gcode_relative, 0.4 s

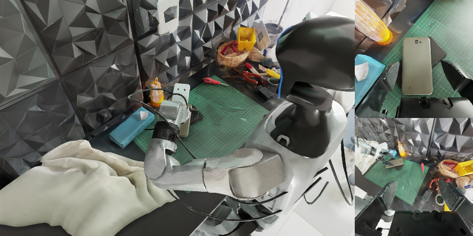R 169 -278 234, 73 38 -56, 42 -91 -7, 82. L 323 6 47, 39 -50 -78, -78 -62 0, 82. Camera -38 367 663, 45 -43 -78, -69 -73 0

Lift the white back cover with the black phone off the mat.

T1 G91 G1 X21.5 Y19.7 Z-10.4 A5.2 B-3.9 C8.9 S82.2
